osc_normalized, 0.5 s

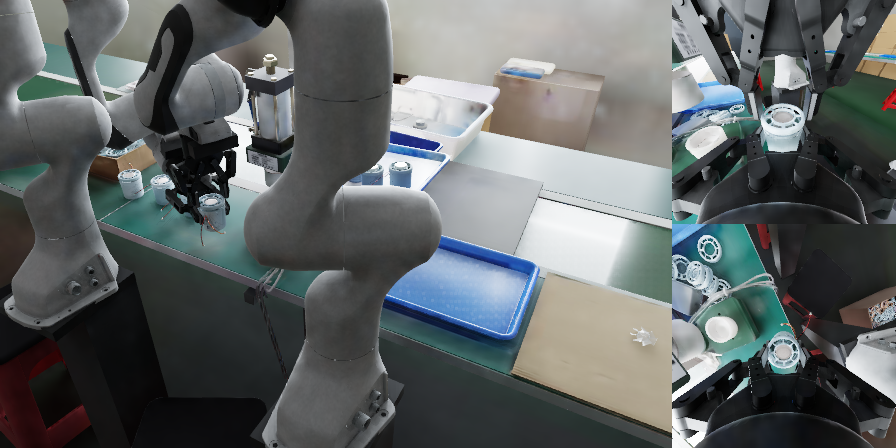R 210 120 150, 1 0 -100, -90 43 -1, 52. L 212 123 104, -39 -84 -38, -91 42 0, 51. Camera -515 -587 744, 72 40 -57, 48 -88 -1

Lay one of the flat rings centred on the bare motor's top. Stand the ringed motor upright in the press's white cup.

[0.002, 0.001, -0.001, 0.002, -0.003, 0.001, -0.61, 0.000, -0.001, 0.002, 0.000, 0.000, 0.000, 0.74]
